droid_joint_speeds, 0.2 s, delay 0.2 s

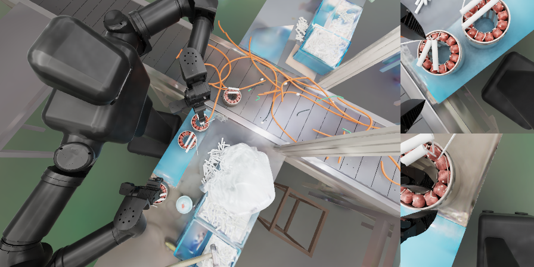R joints 117 -78 -95 -137 45 -49 54, 179 -346 25, 0 0 -100, -6 100 0, 34. L joints 83 134 79 -139 -2 36 -81, 307 85 112, 0 0 -100, -55 84 0, 94. Camera 371 -159 825, -4 18 -98, 98 21 0

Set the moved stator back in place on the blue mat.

[-0.03, 0.04, -0.05, 0.00, -0.08, -0.06, 0.02, 1.00, 0.00, 0.00, 0.00, 0.00, 0.00, 0.00, 0.00, 0.00]
